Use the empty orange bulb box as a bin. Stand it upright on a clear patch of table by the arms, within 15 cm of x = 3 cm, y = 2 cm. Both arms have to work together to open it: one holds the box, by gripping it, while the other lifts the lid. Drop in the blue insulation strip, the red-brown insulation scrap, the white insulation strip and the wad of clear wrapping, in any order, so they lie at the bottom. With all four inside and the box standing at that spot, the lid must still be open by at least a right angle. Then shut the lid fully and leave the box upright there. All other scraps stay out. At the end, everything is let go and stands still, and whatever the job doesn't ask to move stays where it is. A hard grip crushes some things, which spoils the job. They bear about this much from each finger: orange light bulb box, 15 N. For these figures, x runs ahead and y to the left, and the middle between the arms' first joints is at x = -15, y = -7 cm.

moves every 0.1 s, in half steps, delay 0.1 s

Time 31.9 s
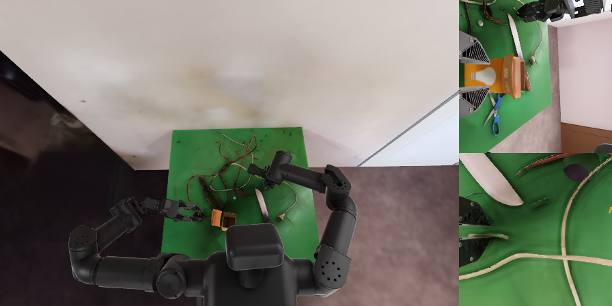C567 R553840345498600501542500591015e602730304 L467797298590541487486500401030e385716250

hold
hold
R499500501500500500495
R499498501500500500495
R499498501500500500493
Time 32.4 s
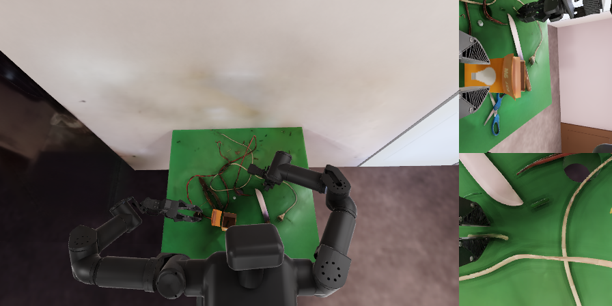C567 R553840345498600501542500591012e601730304 L467797298590541487486500401030e385716250

R500498500500500500494
R500500500500500500495
R500500500500500500495
R500500500500500500495
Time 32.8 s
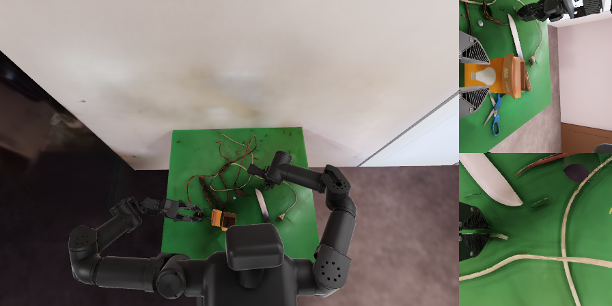C567 R553840345498600500542500591005e601729304 L467797298590541487486500401030e385716250

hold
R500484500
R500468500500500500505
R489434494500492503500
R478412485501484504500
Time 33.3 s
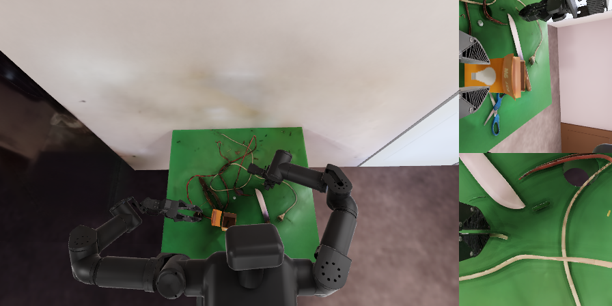C567 R551832343498600499539501592005e604724304 L467797298590541487486500401030e385716250

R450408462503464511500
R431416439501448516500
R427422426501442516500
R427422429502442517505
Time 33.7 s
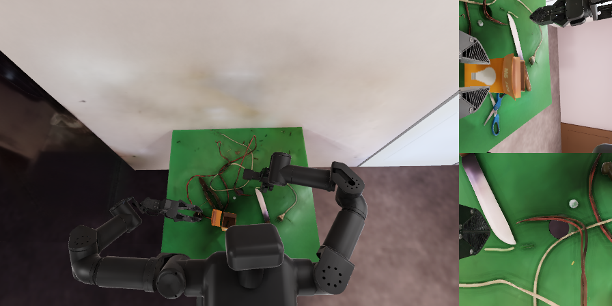C567 R539817332489599498509504599000e607716304 L467797298590541487486500401030e385716250

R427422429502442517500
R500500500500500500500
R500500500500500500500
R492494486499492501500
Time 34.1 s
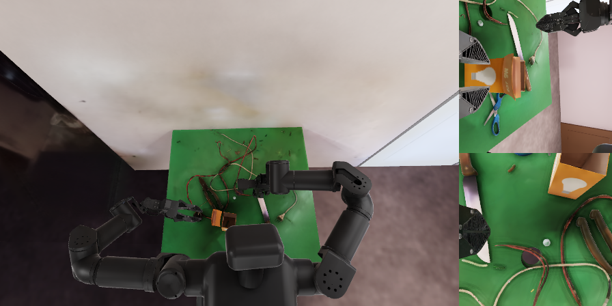C567 R532811326484599495491503600000e609710303 L467797298590541487486500401030e385716250

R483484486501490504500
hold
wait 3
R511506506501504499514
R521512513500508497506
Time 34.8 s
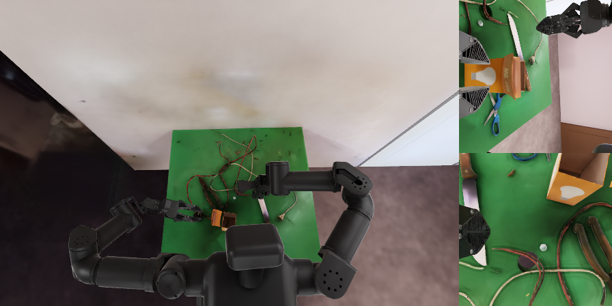C567 R532810326483598496490502599004e610710302 L467797298590541487486500401030e385716250

R550530529502522496508
R573542544504532493500
R583554546502532490509
R574556545500526492507
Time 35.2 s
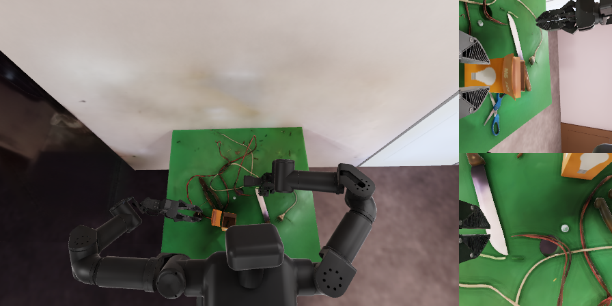C567 R546818334488599501509500600012e613714300 L467797298590541487486500401030e385716250

R563556537500518494505
R552550528499512496500e509528492
R534536515499506496500
R521524508
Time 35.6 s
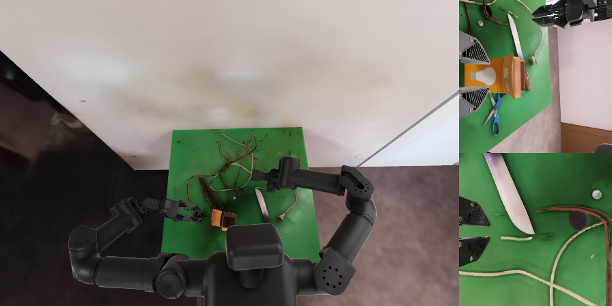C567 R554826339491600502516499599015e614717299 L467797298590541487486500401030e385716250

R507510504
R506506500
hold
hold
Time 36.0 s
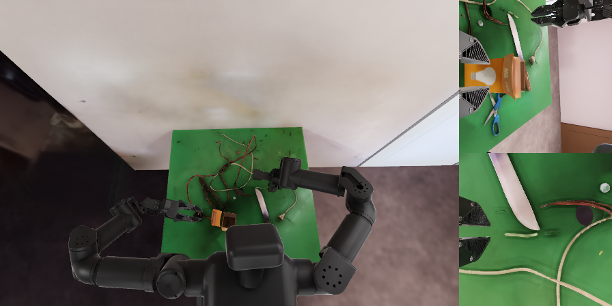C567 R555827340492600502516499599015e612719300 L467797298590541487486500401030e385716250

R489512503497500494500
R477520505497500491500
R466526502497500491500
R472530502497500491500
R482530501
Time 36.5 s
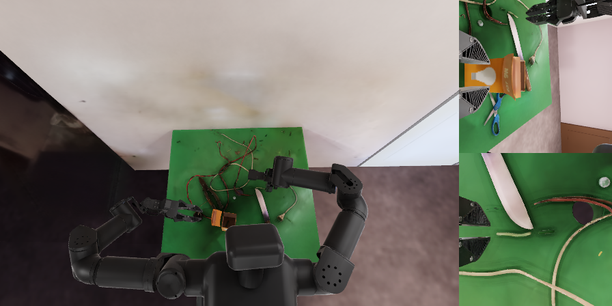C567 R551832341498600501516500599015e607722303 L467797298590541487486500401030e385716250

R492530500
R501530499
R500532497
R499526499
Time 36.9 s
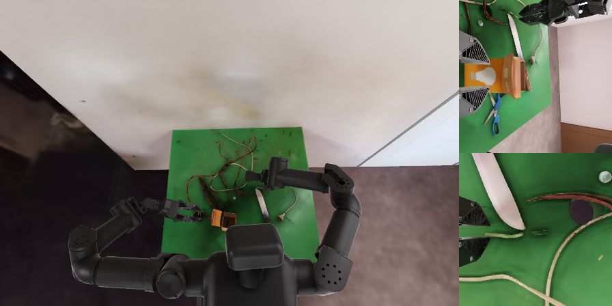C567 R550838341498600500516500599015e603725304 L467797298590541487486500401030e385716250

R499522499
R499514499
R500506500
hold
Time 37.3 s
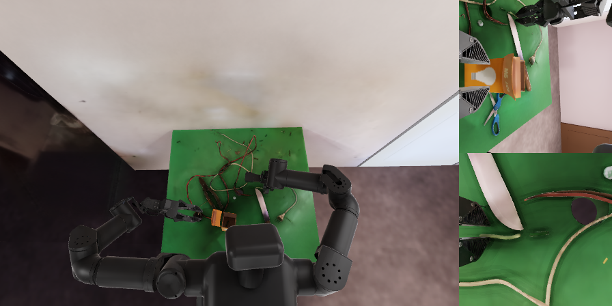C567 R550840341498600500516500599015e602727304 L467797298590541487486500401030e385716250

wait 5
R500502500500500500495
R500502500500500500495
R500502497500500500493
R500500497500500500494
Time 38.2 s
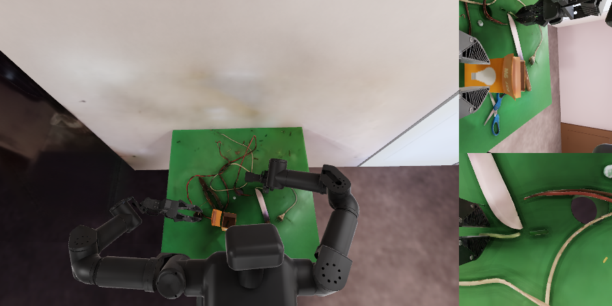C567 R550840341498600500516500599010e602727304 L467797298590541487486500401030e385716250

R500500500500500500495
R500500500500500500495
hold
hold
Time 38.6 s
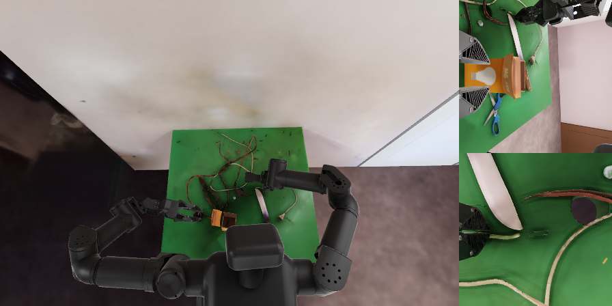C567 R550840341498600500516500599004e603725304 L467797298590541487486500401030e385716250

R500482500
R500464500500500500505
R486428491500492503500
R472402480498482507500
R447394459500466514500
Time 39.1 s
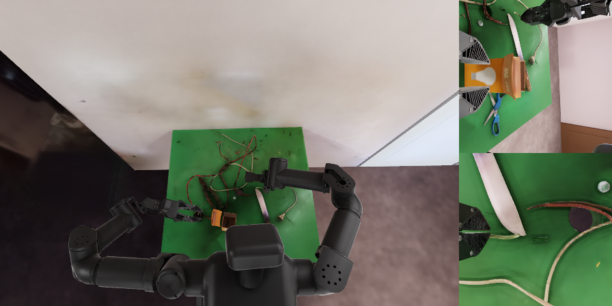C567 R547829338496600498510502599001e605720304 L467797298590541487486500401030e385716250

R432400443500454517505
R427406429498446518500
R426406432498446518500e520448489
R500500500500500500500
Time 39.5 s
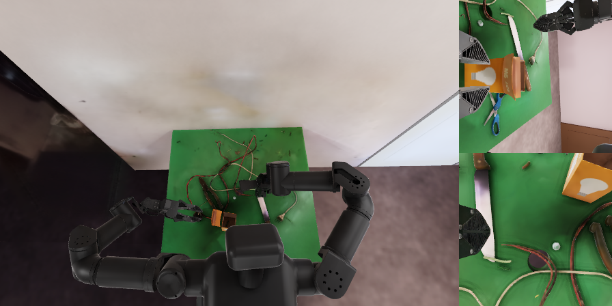C567 R533810326485599494476502597000e609709303 L467797298590541487486500401030e385716250

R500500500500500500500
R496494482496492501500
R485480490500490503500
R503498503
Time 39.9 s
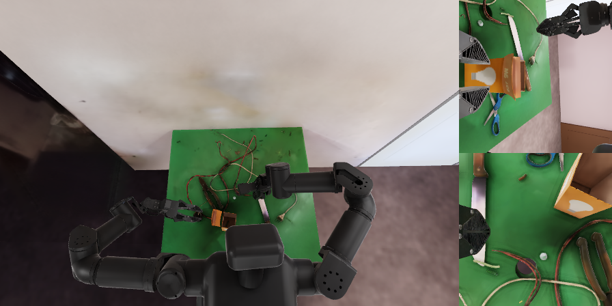C567 R533810324485599492474504597000e610708303 L467797298590541487486500401030e385716250

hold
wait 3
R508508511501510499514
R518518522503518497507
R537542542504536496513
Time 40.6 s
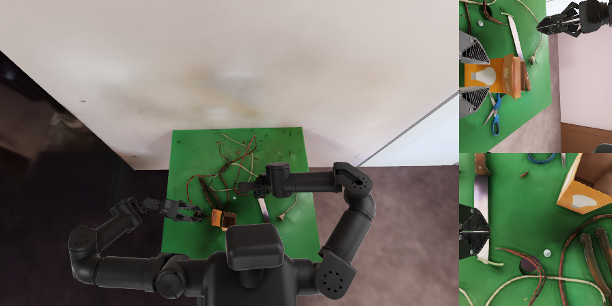C567 R535811327486599495480502598007e610711303 L467797298590541487486500401030e385716250

R554560559506550494508
R551566551502538493507
R537564536499522493500
R522546523500510494500
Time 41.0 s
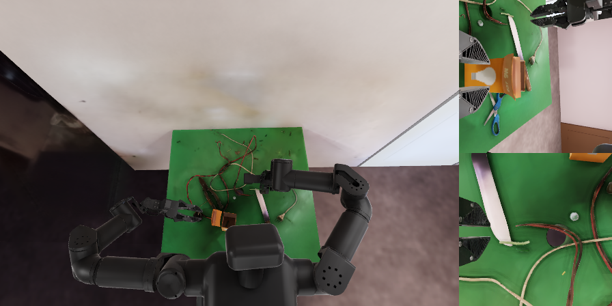C567 R544823338490600501506500600014e610718302 L467797298590541487486500401030e385716250

R515532513500506497500
R506516506
R501508501
R499502499
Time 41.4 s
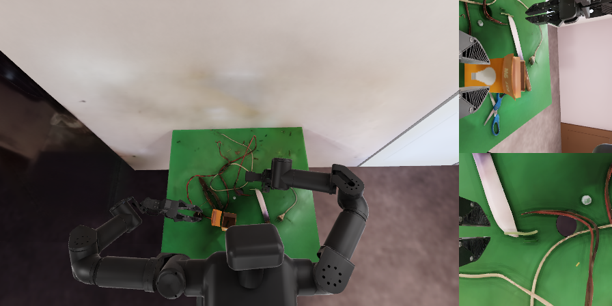C567 R546827339491600501508500600014e608720303 L467797298590541487486500401030e385716250

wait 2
R484508498499500496500
R470514498497498491500
R459520498497498491500
R463522499499500493500
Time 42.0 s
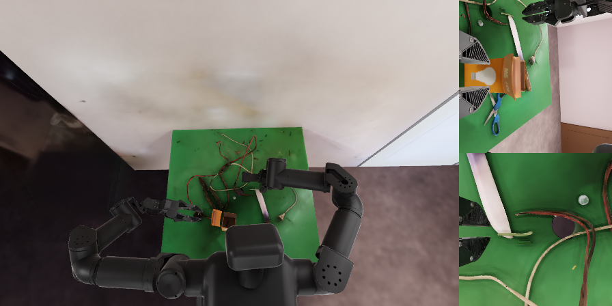C567 R541830339497600500508500600014e602723305 L467797298590541487486500401030e385716250

R477526497
R489528497
R499530499
R500530497
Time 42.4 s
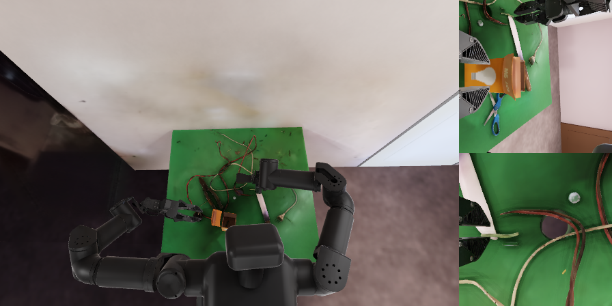C567 R539835339498600500508500600014e597726307 L467797298590541487486500401030e385716250

R501526499
R501522499
R500514500
R499506499
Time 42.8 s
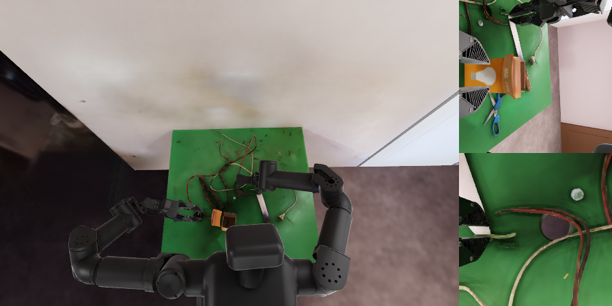C567 R539839339498600500508500600014e596728306 L467797298590541487486500401030e385716250

hold
hold
hold
R500500500500500497491
R500500500500500497491
